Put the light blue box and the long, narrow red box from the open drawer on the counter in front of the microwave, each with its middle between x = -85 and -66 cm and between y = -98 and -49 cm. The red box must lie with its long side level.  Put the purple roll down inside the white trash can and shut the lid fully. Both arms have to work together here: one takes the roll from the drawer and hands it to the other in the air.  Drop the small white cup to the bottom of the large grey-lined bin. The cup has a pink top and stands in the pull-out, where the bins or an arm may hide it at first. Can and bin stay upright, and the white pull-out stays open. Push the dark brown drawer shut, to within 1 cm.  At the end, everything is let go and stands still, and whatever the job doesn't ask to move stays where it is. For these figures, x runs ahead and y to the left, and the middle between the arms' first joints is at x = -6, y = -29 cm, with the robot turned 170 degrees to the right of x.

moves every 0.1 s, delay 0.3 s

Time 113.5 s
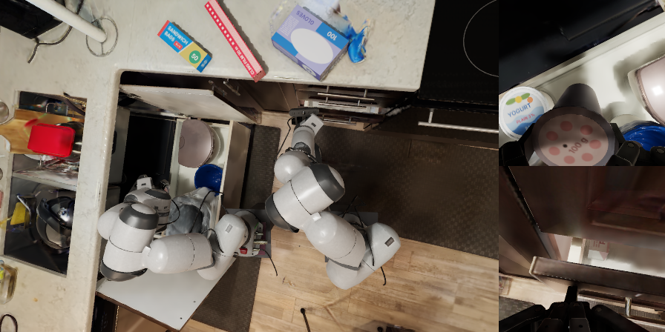C604 R490818309503583555600496500000e492675226 L302807210480598505556508583079e376651191

R501500520503504501500e492510501 L503460481505491496490
R501500521503504501500e492511501 L506461477505489495490
R501500522503504501500 L507459472505487494490
R500501519503503501500 L505465477504489495490
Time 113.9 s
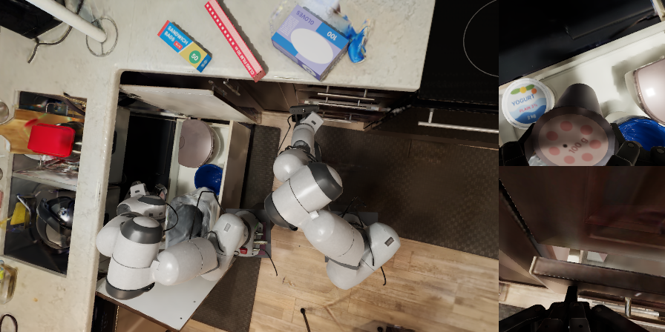C604 R491817312504582557600495499000e491676226 L304796205482598507549503587079e385645184

R500502520502503501500 L508467474503489494490
R500502520502503502500 L511470471502488493490
R501502521502503502500 L514470466502487492490
R500502519502503502500 L508474472502490494490
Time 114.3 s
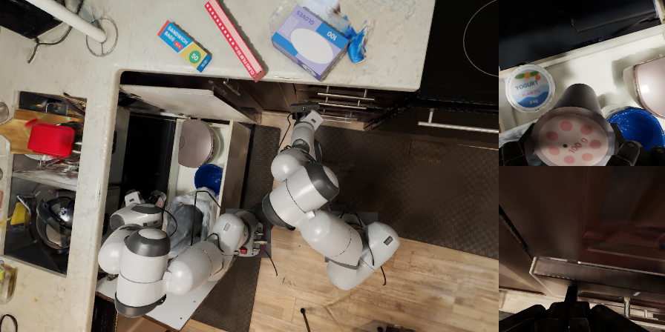C604 R491817316506581559600495498000e489678226 L308788197486599508541498591079e395641177

R500501520502503502500 L511478470501491494490
R501501521502503502500 L514482468500491493490
R501501522502503502500 L518484463498491492490
R500502520502503502500e496510503 L512486470499493494490
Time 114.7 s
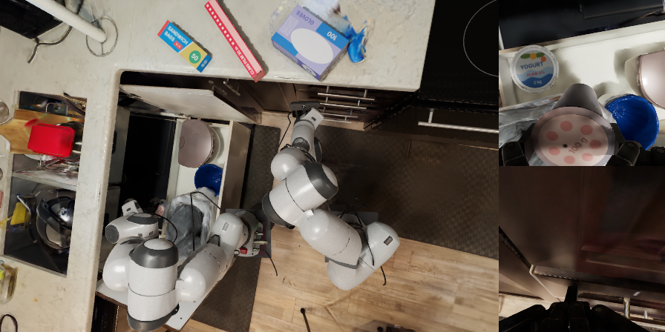C604 R492817318506580560600494498000e489679227 L313784189492599508533495594079e402639172

R500502517501503502500e496509502 L513490470498494495490
R501501517501503502500 L516494470497495495490
R501500517501503501500 L520498466496495494490
R502500517501503501500 L513497472497496495490
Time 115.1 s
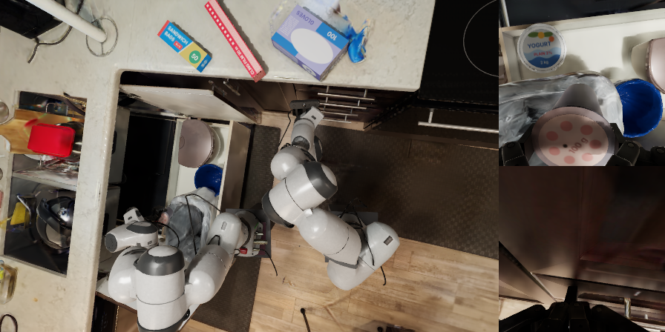C604 R491817320506580560600495497000e488680227 L321782179500600505527495596079e409638169

R502500517501503501500 L512503473497497496490
R502500517502503502500 L512510474497497496490
R502500517501503502500 L512514474496498496490
R500500509500503502500 L506523479497497497490
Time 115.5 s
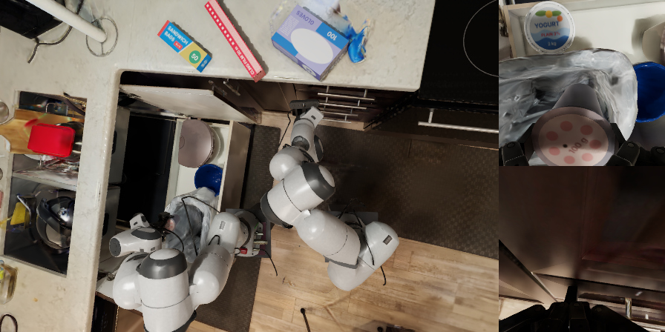C604 R491817320506580560600494497000e487680226 L329785171506600501526498597079e411638168

R499500500499502502500 L497531484498497499490
R496500486497502503540 L489526489
R494500471495501503540 L486517491
R494500470495501503540 L483507492
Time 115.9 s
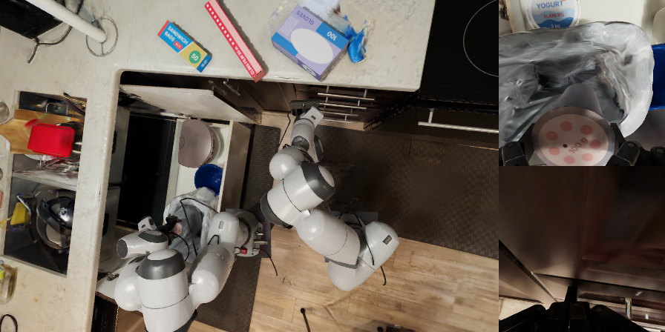C604 R491817320506580560600494497000e487680226 L337791167510599498526499597079e409638168

R491499459493500504540 L480501493500498501514
R489498452491499505540 L479497494500498502509
R490498453490499505540 L479497494500498502509
R491496450489499506540 L482498495500498501505
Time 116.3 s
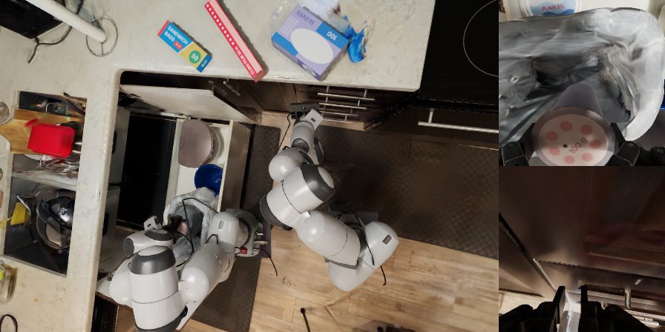C604 R491818315506581558600494499026e487679225 L339796166511599497526500597079e404638168

R491496448488499506538 L488500497
R492496452489500506529e521470490 L494501499
R495495465491501505519 L498491501
R497496478493502504510 L501481502
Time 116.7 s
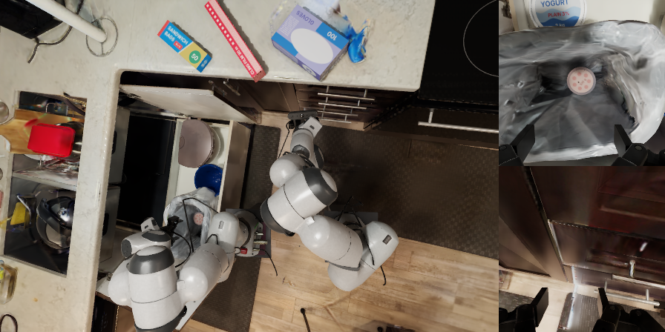C604 R488819302502585552600496503068e489674222 L334795164509600497524501597087e402639168

R498497487495503503500 L503480501
R498498491496503502500 L504474501
R499499492496503502500 L506472501
R499499493496503502500 L507471501
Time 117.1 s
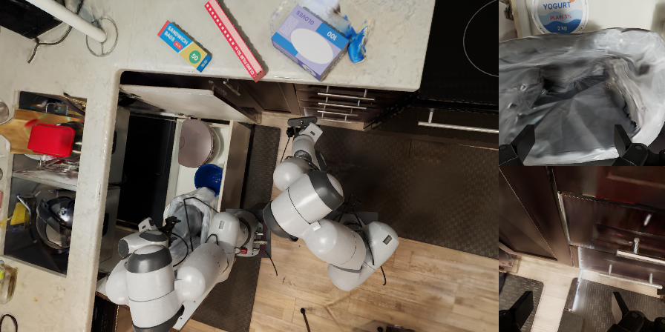C604 R487818295499588548600498505088e492670221 L332794164510599497523501597087e402639169

R498498494497503502500 L507473500
R498498496498502502500 L508476499
R498499497 L508479498
L508480497
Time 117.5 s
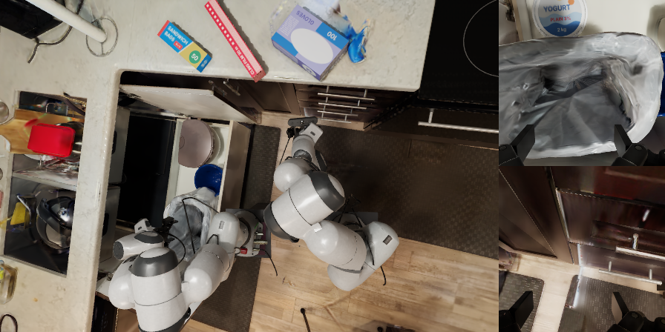C604 R488818294499589546600499504088e492669221 L331789164510599498523500597087e407638168

L508481497
L508481497
L507484496
L507487496
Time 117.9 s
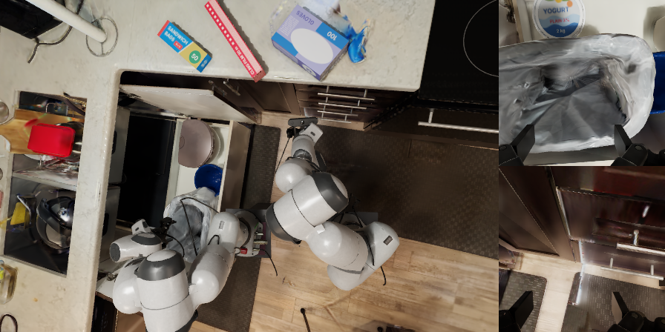C604 R487817293499589545600500502088e494667220 L331785165510600499524499597087e411638167

L507490496
L507492496
L507492495
L506493496
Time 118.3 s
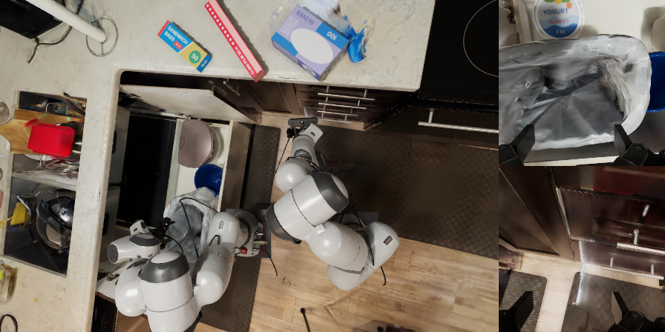C604 R487818293499589545600500502088e494667220 L331782165510600499524499597087e414638166

L505495497
L504497499
L504500501
L503502502
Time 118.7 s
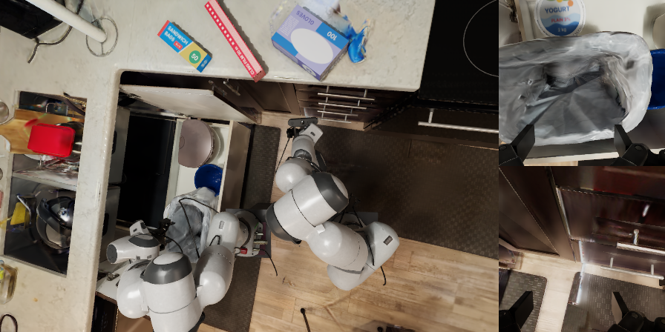C604 R487818293499589545600500502088e494667220 L332781164510599498524500597087e416637166

L502502501
L500502500
hold
hold
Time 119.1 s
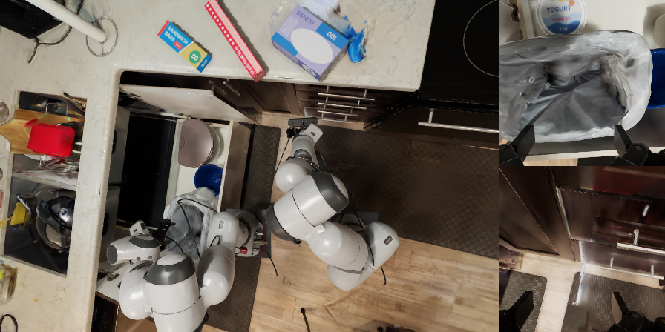C604 R487818293499589545600500502088e494667220 L334780164510599497524500597087e418638165

hold
hold
hold
hold
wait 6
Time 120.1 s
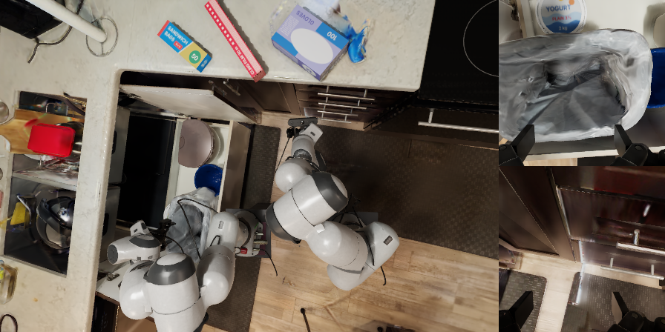C604 R487818293499589545600500502088e494668221 L334780164510599497524500597087e418638165

hold
hold
hold
hold
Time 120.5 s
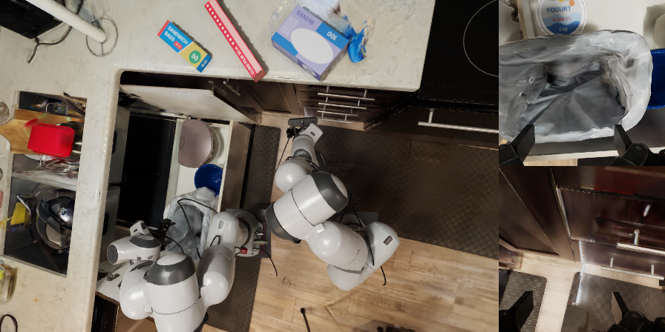C604 R487818293499589545600500502088e494668221 L333780164510599497524500597087e418638165

hold
hold
hold
hold
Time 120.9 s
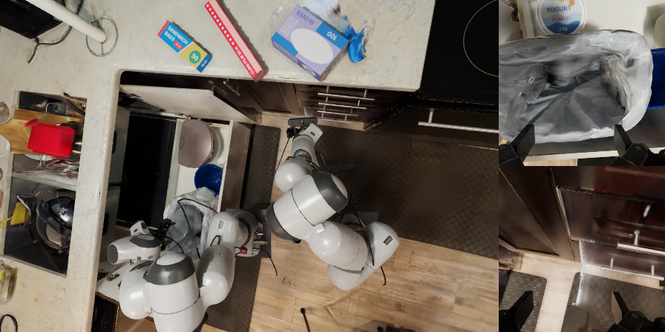C604 R487818293499589545600500502088e494668221 L333780164510599497524500597087e418638166

hold
hold
hold
hold
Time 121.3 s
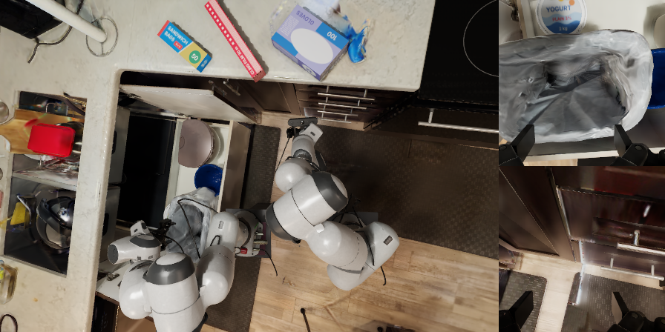C604 R487818293499589545600500502088e494668221 L333780164510599497524500597087e418637166

done
